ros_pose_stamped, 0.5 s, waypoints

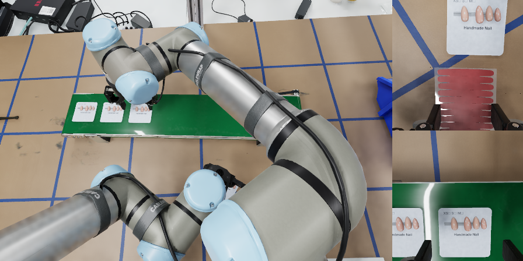R 574 193 111, 0 0 -100, -7 -100 0, 83. L 258 -12 42, 0 0 -100, -51 -86 0, 59. Camera 173 -22 811, 41 4 -91, -2 -100 -5
right_pose: {position: {x: 0.5735, y: 0.1925, z: 0.1111}, orientation: {x: -0.999, y: 0.034, z: -0.002, w: 0.001}}
right_gripper: {position: 0.0825}
left_pose: {position: {x: 0.2575, y: -0.0117, z: 0.0419}, orientation: {x: 0.965, y: -0.263, z: 0.000, w: 0.002}}
left_gripper: {position: 0.0595}

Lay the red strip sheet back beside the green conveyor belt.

right_gripper: {position: 0.0827}
left_pose: {position: {x: 0.3190, y: 0.1555, z: 0.0501}, orientation: {x: 1.000, y: -0.009, z: 0.000, w: 0.002}}
left_gripper: {position: 0.0490}
